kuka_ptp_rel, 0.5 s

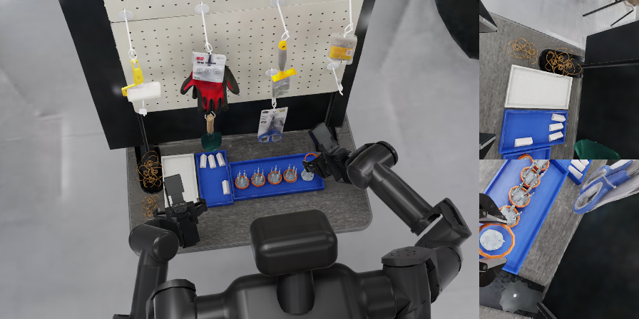R joints -32 -38 41 -92 -52 55 -7, 536 -194 125, 53 27 -80, 47 -88 2, 43. L joints 4 21 -5 -124 68 64 60, 424 221 172, 64 8 -77, 13 -99 0, 107. Camera -262 144 1761, 45 -6 -89, -14 -99 0

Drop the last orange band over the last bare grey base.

R: PTP_REL {A1 -2.83, A2 2.16, A3 2.33, A4 4.98, A5 1.22, A6 1.61, A7 2.43}
R: GRIP(0.0)
